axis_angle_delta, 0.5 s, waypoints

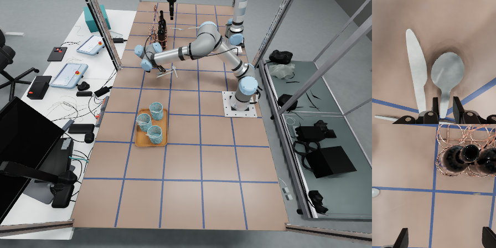R 556 -245 325, 3 -4 -100, 7 -100 4, 88. L 621 35 23, -50 -29 -82, 50 -86 0, 22. Camera 449 1137 1026, -3 -49 -87, -100 -1 4

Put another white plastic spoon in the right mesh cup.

left position: 0.2 0.1 -0.6; rotation: 0.68 -0.71 -0.18 0.3; gripper: 2.1
